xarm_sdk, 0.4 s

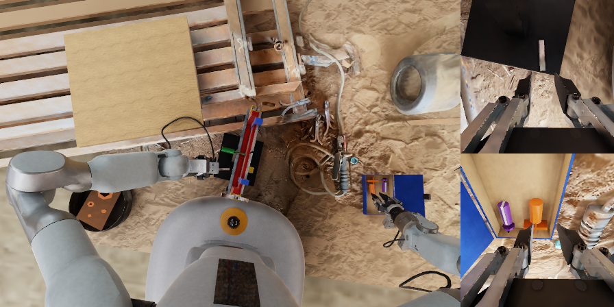R 265 -583 70, 42 8 -91, -17 99 1, 31. L 281 109 105, 5 -37 -93, -100 -9 -1, 29. Camera 258 37 1233, 8 1 -100, 13 -99 0
right.set_servo_cartesian([264.8, -583.2, 70.5, 179.6, 25.1, -170.5])
right.set_gripper_position(287)
left.set_servo_cartesian([280.9, 109.2, 104.7, -179.3, -22.0, -85.0])
left.set_gripper_position(268)

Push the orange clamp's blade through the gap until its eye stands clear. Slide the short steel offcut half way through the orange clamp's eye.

right.set_servo_cartesian([263.3, -593.4, 63.9, 179.6, 24.8, -172.3])
right.set_gripper_position(295)
left.set_servo_cartesian([283.5, 110.4, 97.9, -179.0, -21.8, -84.9])
left.set_gripper_position(277)
